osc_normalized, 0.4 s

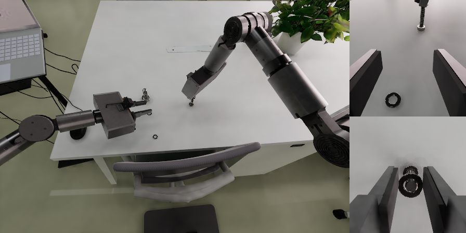R 606 -37 71, 18 16 -97, 66 -75 0, 18. L 549 148 80, 40 -85 -34, -91 -42 0, 36. Camera 207 97 560, 52 -9 -85, -10 -99 5

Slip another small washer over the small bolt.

[0.001, -0.005, -0.009, -0.001, -0.005, 0.016, 0.63, 0.000, 0.000, 0.000, 0.000, 0.000, 0.000, 0.10]
